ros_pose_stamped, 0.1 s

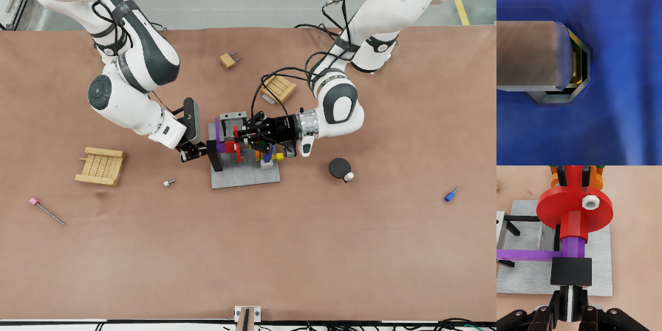R 494 -134 177, -5 42 -91, 99 14 2, 27. L 482 -13 240, 14 -99 -6, 99 14 1, 17. Camera 827 30 932, -34 -2 -94, 0 100 -2
right_pose: {position: {x: 0.4935, y: -0.1335, z: 0.1767}, orientation: {x: -0.638, y: -0.740, z: -0.147, w: 0.157}}
right_gripper: {position: 0.0267}
left_pose: {position: {x: 0.4822, y: -0.0135, z: 0.2396}, orientation: {x: 0.482, y: 0.547, z: -0.446, w: 0.518}}
left_gripper: {position: 0.0168}

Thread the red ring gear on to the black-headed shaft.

right_pose: {position: {x: 0.4939, y: -0.1303, z: 0.1775}, orientation: {x: -0.639, y: -0.738, z: -0.144, w: 0.160}}
right_gripper: {position: 0.0000}
left_pose: {position: {x: 0.4805, y: -0.0058, z: 0.2398}, orientation: {x: 0.486, y: 0.547, z: -0.443, w: 0.518}}
left_gripper: {position: 0.0000}
